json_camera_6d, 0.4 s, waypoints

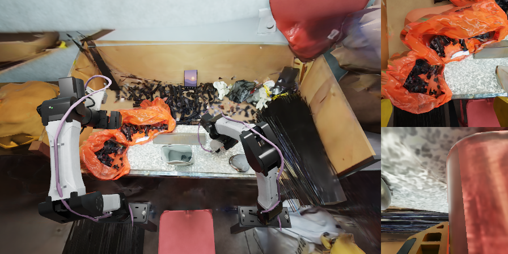R 214 67 996, 59 23 78, -39 -76 52, 2. L -319 -23 745, 4 8 100, 100 3 -4, 94. Camera 936, -1 -52 -85
{"right": {"position": [0.214, 0.067, 0.996], "rotation": [-0.709, 0.606, 0.360, -0.390, -0.763, 0.516], "gripper": 0.002}, "left": {"position": [-0.319, -0.023, 0.745], "rotation": [0.034, -0.996, 0.077, 0.999, 0.031, -0.043], "gripper": 0.094}}

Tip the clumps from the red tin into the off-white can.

{"right": {"position": [0.168, 0.038, 0.938], "rotation": [-0.921, 0.344, 0.182, -0.224, -0.852, 0.474], "gripper": 0.000}, "left": {"position": [-0.319, -0.023, 0.745], "rotation": [0.034, -0.997, 0.076, 0.999, 0.031, -0.043], "gripper": 0.094}}
